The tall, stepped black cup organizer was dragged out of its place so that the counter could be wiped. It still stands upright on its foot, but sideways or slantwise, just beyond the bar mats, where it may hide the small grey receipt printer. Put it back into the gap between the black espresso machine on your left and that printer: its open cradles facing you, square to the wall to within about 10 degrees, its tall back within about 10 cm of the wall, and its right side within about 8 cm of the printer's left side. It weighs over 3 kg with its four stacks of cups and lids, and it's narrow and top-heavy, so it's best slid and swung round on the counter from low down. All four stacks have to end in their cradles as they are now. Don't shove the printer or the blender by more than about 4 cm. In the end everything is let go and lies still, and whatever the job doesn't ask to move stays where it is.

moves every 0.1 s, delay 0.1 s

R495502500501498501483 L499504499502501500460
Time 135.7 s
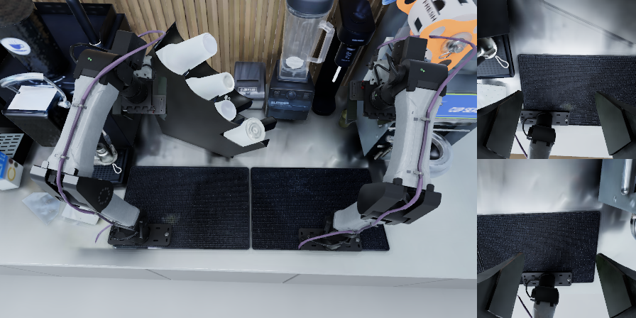C561 R594651371503588547600498497087 L440655375498590543600501502087

R490503501503496502483 L499508498504501499460
R475507501507489504489 L498519497510503498460
R461506501513483506500 L497523498516505496460
R443506502520475508500 L498530504526507494460
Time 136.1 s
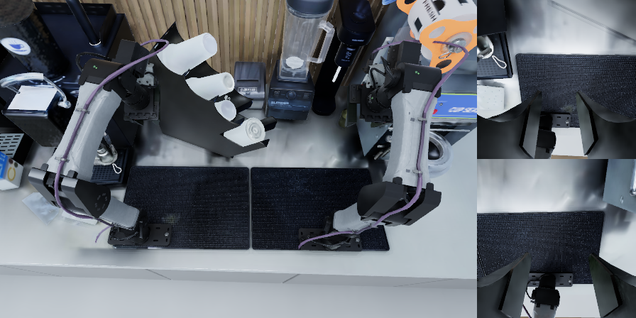C561 R590657370498589546600501503070 L440665372499590544600501501023

R433505505525471510500 L501533515534509493477
R427506510528468512500 L506539530538510492500
R424506514529467514500 L511537544541512492500
R424504516530466515500 L515532555543512491500
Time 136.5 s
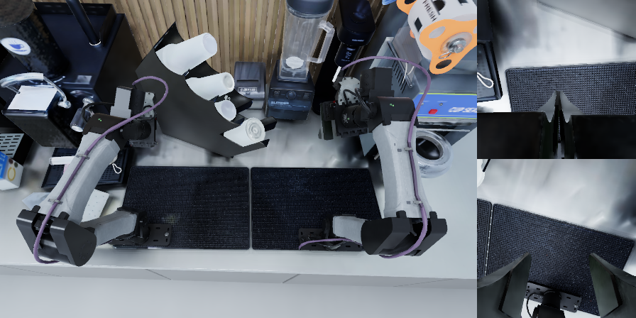C561 R572664368477579556595508529070 L439683369506580560600497494000

R422501517531466515500 L518526560545512491500
R422498516532466516500 L519518561546512491500
R422495516533466517500 L519509562547511491500
R430490514531469516500 L517501558544510492500
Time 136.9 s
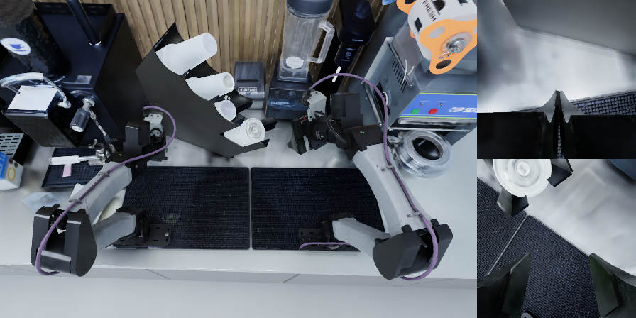C561 R547675369444561556576511564070 L443708380519559579598492482000

R437485513530472515500 L515496553542509492500
R452479512525479513500 L511485544538507494500
R464481510520484510500 L509476537535506495500
R477482508515490507500 L506464529530504496500
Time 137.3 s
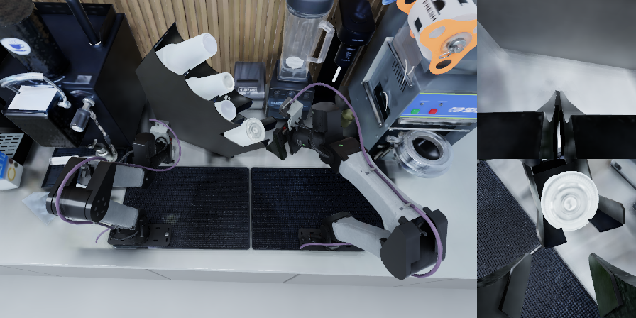C561 R532676371427544552560505580070 L446720388526543586596491475000

R485484504511493505500 L504456524526503497500
R490487502508495504500 L501460517520502498500
R493490500506496503500 L499474510513501499500
R494492499505496502500 L498483506508501500500
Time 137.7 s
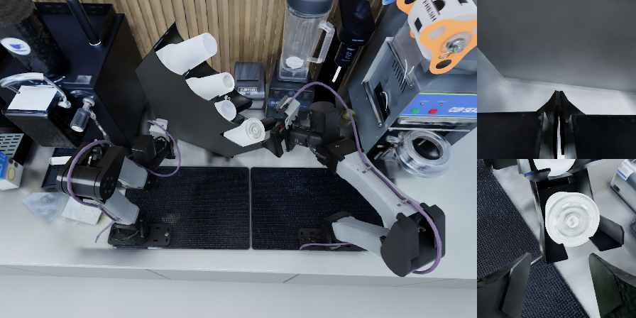C561 R530674372424539552558502582070 L447712393529528591596493472000

R494493499504496502500 L498487504506501501500
R495493499503496502500 L499491502505500501500
R497495499502497501500 L500493502503500500500
R498497499 L500495501
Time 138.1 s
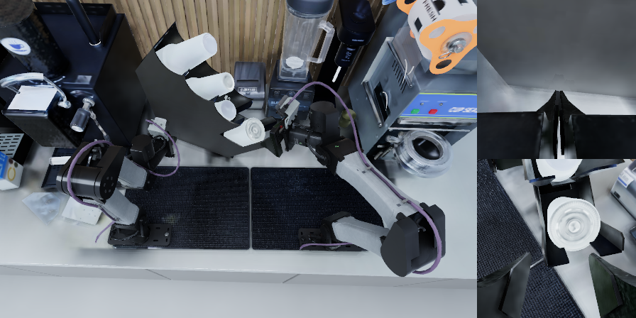C561 R529673372422536551555501584070 L447709394529523593596494471000

L500497501
L500498500
L500498500
hold
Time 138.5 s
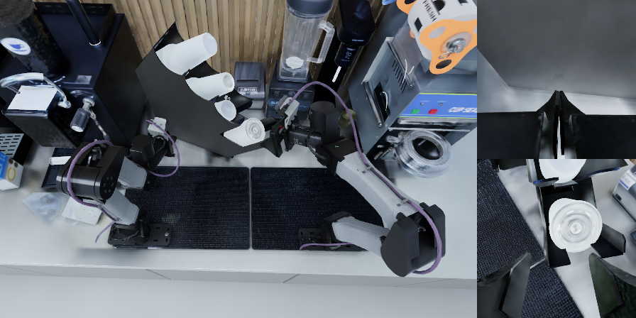C561 R529673372421536550554500584070 L447709394529523593596494471000

hold
hold
hold
hold
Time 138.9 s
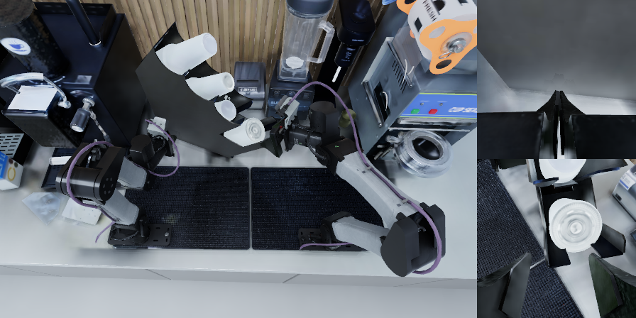C561 R528672372421535550554500584070 L447708394529522593596495471000

R501501501 L500501500
R501504502501499501500 L501501501
R499511503501498502500 L502501503
R498518504502497502500 L502501505
R496527503501498502500 L504501507500500500500
R496526504501499503500 L504500508
R496520504502500503500 L505500509
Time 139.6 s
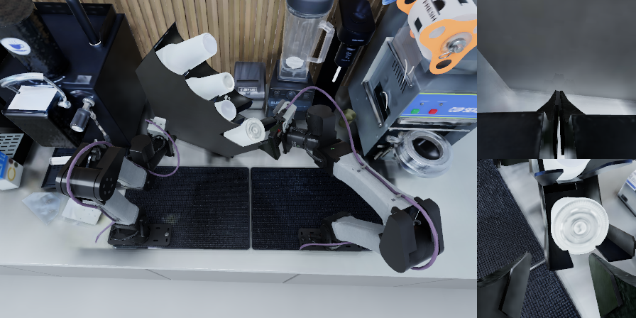C561 R527678372419534548551501586070 L447708394529522593596495471000

R498512505503500503500 L504501509
R498509504502500503500 L504503508
R497509503501500503500 L504503508
R498512501 L504503508
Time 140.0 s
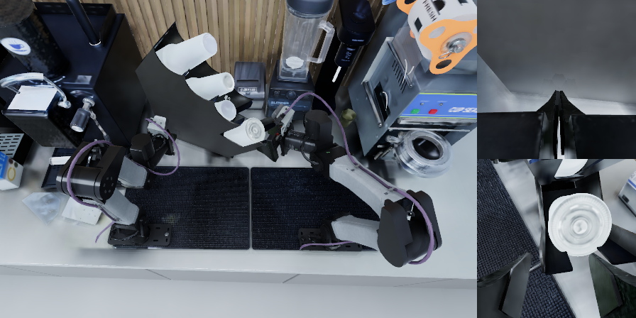C561 R526682373418531549551499586070 L447708395529522593596495471000

R498514500499501503500 L505502508
R498512499 L505503507
R498511499 L505503507
R498510500 L504504507499500501500
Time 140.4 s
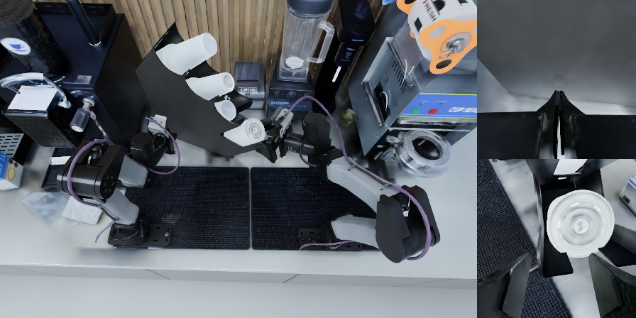C561 R525684374418529549550498586070 L447707396530521593595495471000

R499509499 L504504507
R500509498 L504504506
R500508498 L503504506
R501508498497501501500 L503504505
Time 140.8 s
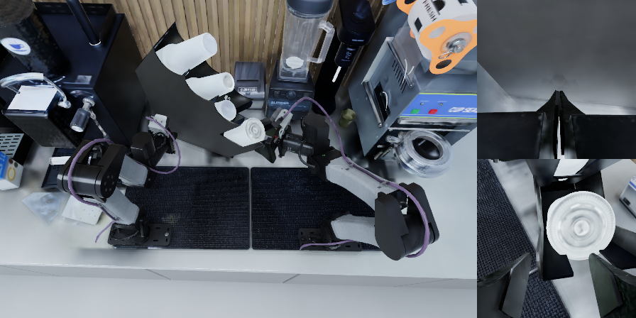C561 R525685374418528549550497586070 L447707397530521593595495471000

R501508498497501501500 L503504505
R501507498 L502503504
R501504499 L500503502
L499502501
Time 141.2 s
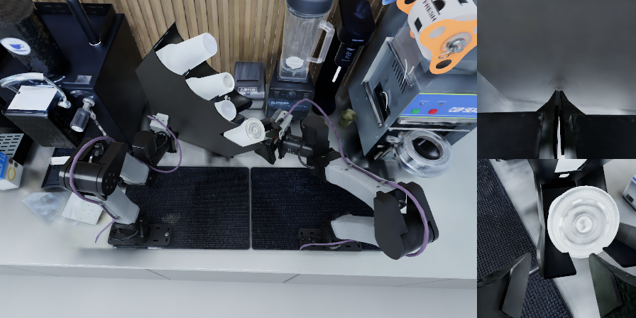C561 R525686374418529549551500586070 L448708398530522593595495470000

hold
hold
hold
hold
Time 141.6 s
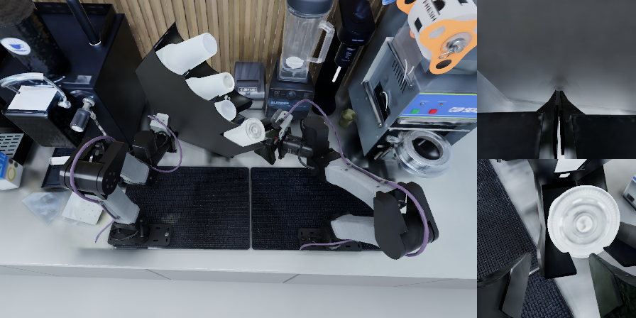C561 R525687374418529549551500586070 L448708398529522593596495471000

hold
R501500500500500500460
R501500500500500500460
R500500499500501500460 L500501501
R500500500501502499463 L500501503499501499500
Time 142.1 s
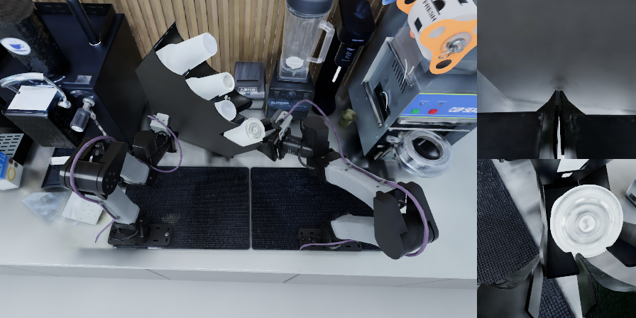C561 R525687373417529548550501587038 L448708398529522593596495471000

R499500498501504499463 L501501506
R498500497501504499463 L501501508499502498500
R497500495501505499490 L501500510499503498500
R496500495501505499490 L502497512500504497500
